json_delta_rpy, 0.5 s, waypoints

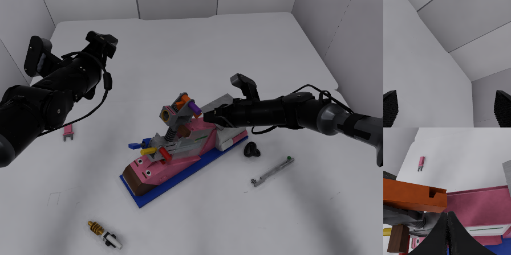R 452 -44 185, 41 77 -48, 39 -63 -67, 0. L 490 186 349, 93 -23 -29, 12 -56 82, 89. Camera 7 37 688, 63 -5 -77, -8 -100 0

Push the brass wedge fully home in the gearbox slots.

{"right": {"position": {"x": 0.1, "y": 0.0, "z": 0.0}}, "left": {"position": {"x": -0.4, "y": -7.1, "z": 1.6}, "rotation": {"roll": 21.7, "pitch": -10.1, "yaw": -10.8}, "grip": 0.90}}
